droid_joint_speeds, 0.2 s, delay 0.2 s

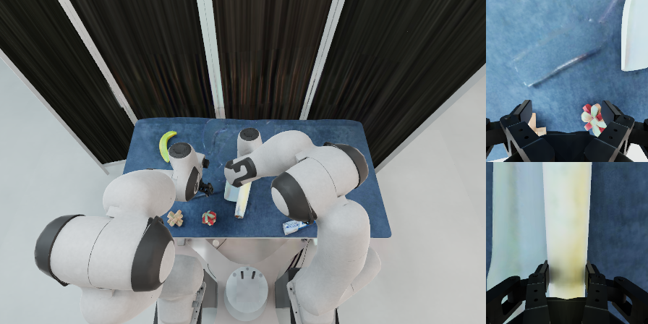R joints 31 21 -3 -133 4 153 -9, 451 -5 46, -3 1 -100, -20 -98 0, 38. L joints 0 -14 -9 -165 -5 151 -34, 345 205 123, 0 0 -100, -25 -97 0, 85. Camera -83 8 1139, 49 1 -87, 1 -100 0

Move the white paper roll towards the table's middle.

[0.00, -0.01, 0.00, 0.00, 0.00, 0.00, 0.00, 1.00, 0.00, 0.00, 0.00, 0.00, 0.00, 0.00, 0.00, 0.00]
